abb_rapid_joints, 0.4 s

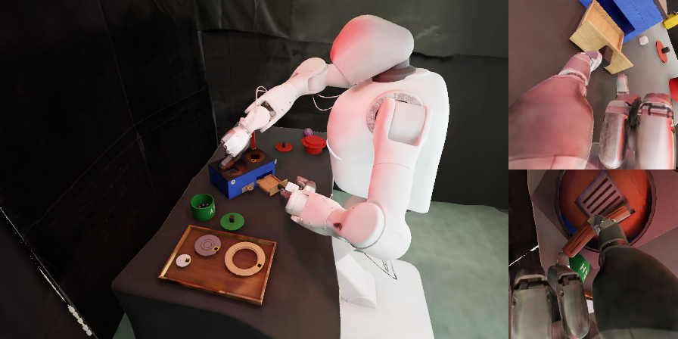R joints 95 -10 -18 70 -134 17 4, 554 72 142, 49 -20 -85, -50 -86 -9, 54, tips -51 -65 200, -50 -131 201, -24 -78 95, -3 -79 90, 15 -86 80. L joints 15 -57 33 108 94 -30 -22, 307 64 54, 81 -56 -17, -57 -82 0, 32, tips -48 75 196, -47 115 196, -26 77 97, -6 78 92, 12 85 81. Camera 159 968 784, 24 -78 -58, -95 -30 0
T_ROB_R: MoveAbsJ [95.1,-9.8,-18.3,70.5,-134.2,16.9,4.1], vmax, fine, tool0;
T_ROB_R: g_MoveTo 53.8;
T_ROB_R: Set_thumb [-50.7,-64.5,200.0];
T_ROB_R: Set_index [-49.5,-131.3,200.6];
T_ROB_R: Set_middle [-24.3,-77.8,95.4];
T_ROB_R: Set_ring [-2.8,-79.0,90.2];
T_ROB_R: Set_little [14.7,-86.1,80.1];
T_ROB_L: MoveAbsJ [14.9,-56.8,32.8,107.9,93.9,-29.7,-21.9], vmax, fine, tool0;
T_ROB_L: g_MoveTo 31.7;
T_ROB_L: Set_thumb [-48.0,74.6,195.9];
T_ROB_L: Set_index [-46.8,115.4,195.8];
T_ROB_L: Set_middle [-26.4,77.3,97.4];
T_ROB_L: Set_ring [-5.6,78.5,91.8];
T_ROB_L: Set_little [12.5,85.1,81.2];

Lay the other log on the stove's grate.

T_ROB_R: MoveAbsJ [94.6,-12.0,-18.1,68.6,-132.2,20.5,5.4], vmax, fine, tool0;
T_ROB_R: g_MoveTo 47.1;
T_ROB_R: Set_thumb [-51.1,-63.8,200.1];
T_ROB_R: Set_index [-49.6,-131.4,200.6];
T_ROB_R: Set_ring [-2.8,-79.1,90.1];
T_ROB_L: g_MoveTo 34.0;
T_ROB_L: Set_thumb [-47.8,75.4,195.7];
T_ROB_L: Set_index [-46.7,115.1,195.7];
T_ROB_L: Set_ring [-5.6,78.5,91.7];
